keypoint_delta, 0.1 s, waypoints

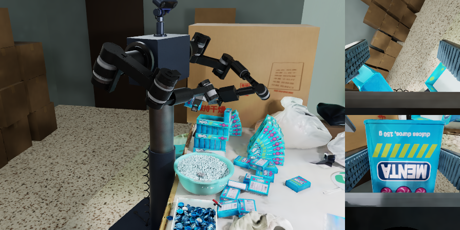R 139 530 1679, -5 54 84, -24 81 -53, 79. L 208 528 1757, -83 31 46, 49 79 36, 84. Base. Camera 884, 0 34 94, 100 0 0

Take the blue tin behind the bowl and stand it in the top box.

R499499500490534479511469522 L457522529437465452501429455 B500500499
